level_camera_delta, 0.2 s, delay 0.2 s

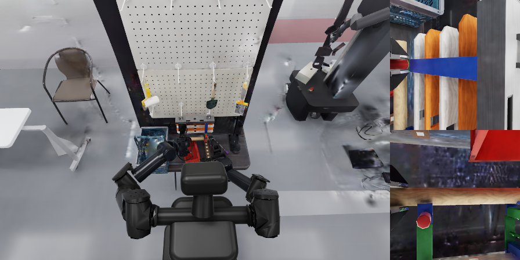R 101 1215 758, -31 1 95, 0 -100 1, 24. L -84 1115 714, -3 63 77, 100 0 4, 13. Camera 1342, -1 82 57, 100 1 0

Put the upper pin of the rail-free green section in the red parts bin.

R500500500500500500476 L500500494500500500487
